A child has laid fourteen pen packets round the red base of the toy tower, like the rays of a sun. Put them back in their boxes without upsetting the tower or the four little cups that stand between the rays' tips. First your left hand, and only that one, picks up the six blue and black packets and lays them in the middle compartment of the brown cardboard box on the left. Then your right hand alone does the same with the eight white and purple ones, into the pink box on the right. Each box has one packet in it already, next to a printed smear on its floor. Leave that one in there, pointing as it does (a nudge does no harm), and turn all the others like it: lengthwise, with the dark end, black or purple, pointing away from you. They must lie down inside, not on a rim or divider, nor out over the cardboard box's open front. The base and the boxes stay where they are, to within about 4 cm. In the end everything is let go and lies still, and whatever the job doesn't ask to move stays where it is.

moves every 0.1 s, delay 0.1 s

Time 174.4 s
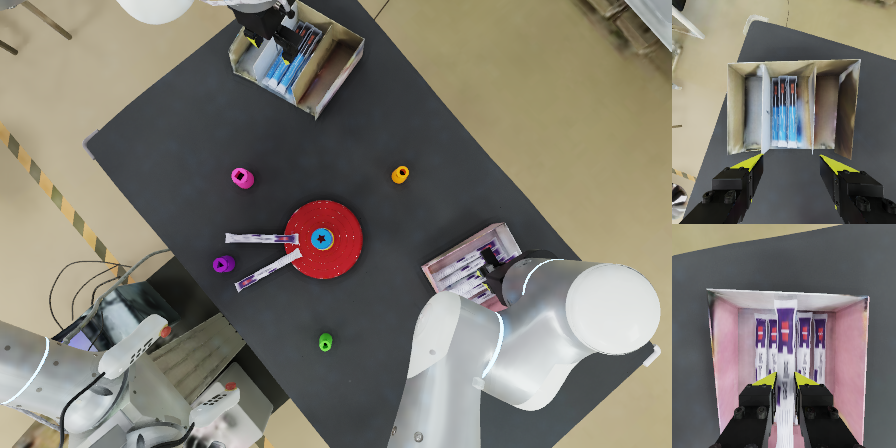C587 R576703235501600502551501414016e506590142 L469678345500600500586500449059e364578286

R500516496
R500511497
R501508499
R501507499499500500514
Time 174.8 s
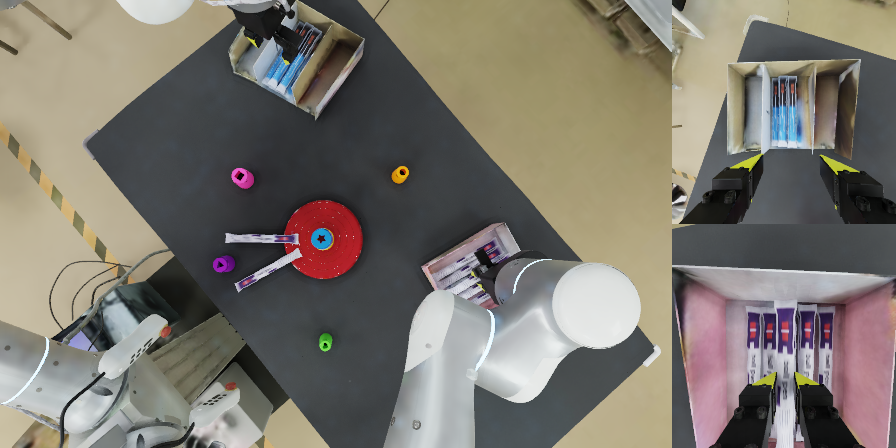C587 R576708235500600501551501414016e507592143 L469678345500600500586500449059e364578286

R501505498499500500507
R501499499500500500505
R501496499
R501488499
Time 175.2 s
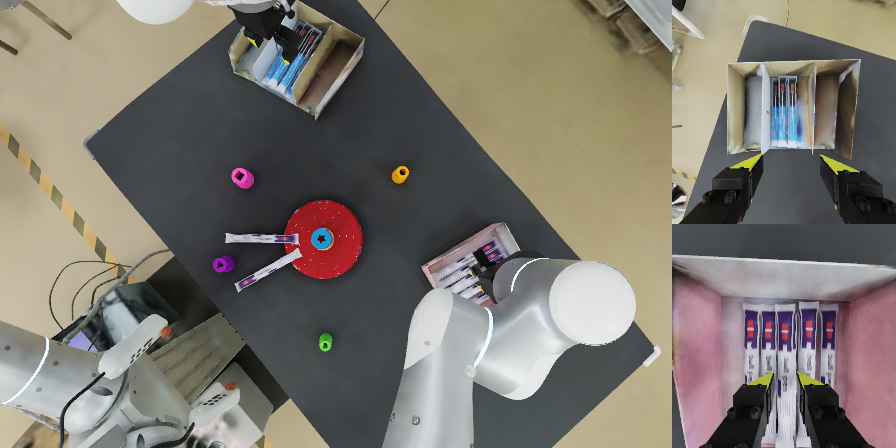C587 R576709235500600501551501414023e507593143 L469678345500600500586500449059e364578286

R501480499
R501483501
R501490503
R500497501
